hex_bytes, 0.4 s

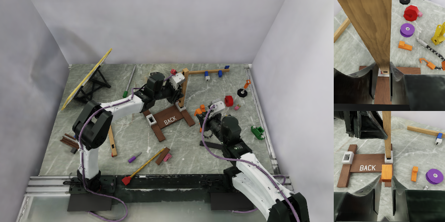R 162 788 456, -46 19 86, 88 1 47, 18. L 80 804 584, 82 33 46, 49 -1 -87, 20. Camera 963, 1 86 51, 100 -1 0

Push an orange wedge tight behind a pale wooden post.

800800800800800800FFF782802834800800800FFF
